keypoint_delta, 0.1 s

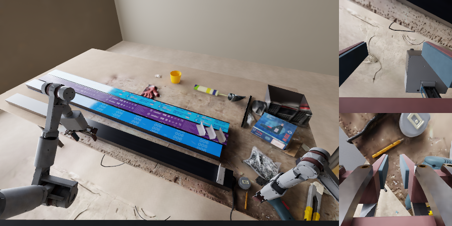R 392 720 198, 1 100 6, 81 -4 59, 18. L -408 611 420, -1 100 4, 100 1 1, 78. Base. Camera 803, 0 71 71, 100 0 0

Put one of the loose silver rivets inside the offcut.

R521497479502501487499501504 L500500500500500500500500500 B500500500
